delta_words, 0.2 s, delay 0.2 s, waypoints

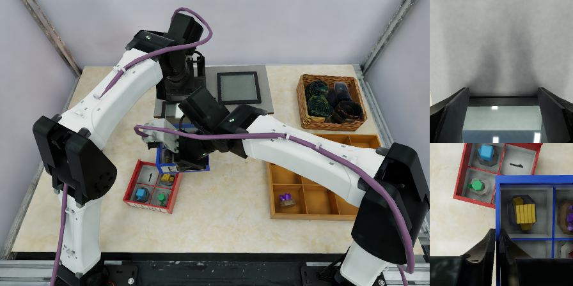R -100 562 257, -72 69 -4, -5 0 100, 4. L -99 538 472, -2 84 54, 100 0 4, 80. Camera 709, -2 87 50, 100 2 0

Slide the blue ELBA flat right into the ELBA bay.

R right 0 tipaway 0 close 4 L left 3 down 9 near 46 tipnear 9 ccw 1 tipleft 1 open 1
